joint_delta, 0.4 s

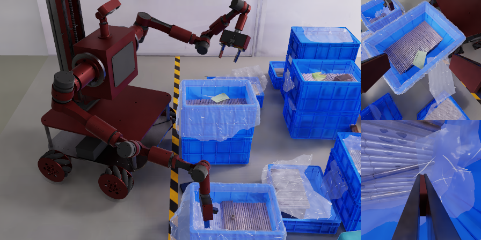R joints 162 -80 -124 -15 19 75 -22, 691 -449 128, 17 -26 -95, 38 -87 30, 0. L joints -158 -76 103 -71 -72 130 65, 551 372 570, -17 -54 -83, -95 32 -1, 92. Camera 959 -1534 1463, -28 78 -56, 94 34 0

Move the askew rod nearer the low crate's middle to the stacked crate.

R465503483455486478503500 L500497502499500500500500
